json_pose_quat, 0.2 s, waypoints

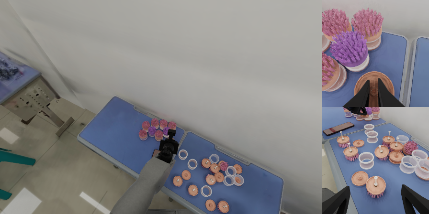R 123 -293 138, 82 44 -37, 48 -88 0, 66. L 527 -4 64, 72 -18 -67, -25 -97 0, 11. Base. Camera 161 61 972, 56 -1 -83, -1 -100 0
{"right": {"position": [0.123, -0.293, 0.138], "rotation": [0.137, -0.803, -0.204, -0.543], "gripper": 0.066}, "left": {"position": [0.527, -0.004, 0.064], "rotation": [0.051, 0.906, -0.114, 0.404], "gripper": 0.011}, "base": [0.000, 0.000, 0.000]}

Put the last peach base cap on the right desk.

{"right": {"position": [0.123, -0.293, 0.137], "rotation": [0.137, -0.801, -0.204, -0.546], "gripper": 0.067}, "left": {"position": [0.524, -0.002, 0.070], "rotation": [0.050, 0.908, -0.113, 0.400], "gripper": 0.003}, "base": [0.000, 0.000, -0.001]}
